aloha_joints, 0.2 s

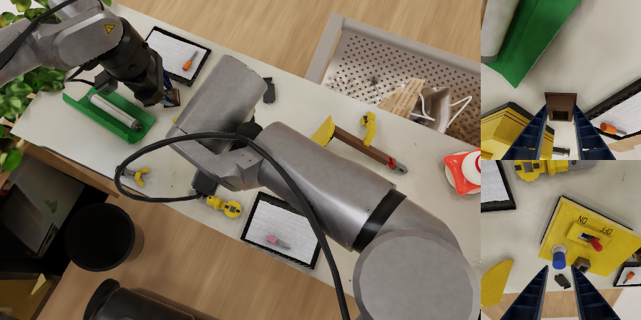R joints -106 -48 93 -96 92 -68 -10, 450 -70 109, 25 -1 -97, 9 100 1, 31. L joints -79 39 -67 -51 -84 -68 127, 524 123 18, 8 -26 -96, 88 46 -5, 33. Camera 228 -157 758, 27 10 -96, 35 -94 0
[-1.372, 0.686, -1.177, -0.888, -1.471, -1.191, 2.218, 0.33, -1.842, -0.838, 1.622, -1.671, 1.612, -1.193, -0.176, 0.31]

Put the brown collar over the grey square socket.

[-1.386, 0.704, -1.173, -0.917, -1.469, -1.210, 2.196, 0.00, -1.814, -0.904, 1.571, -1.620, 1.486, -1.184, -0.157, 0.32]
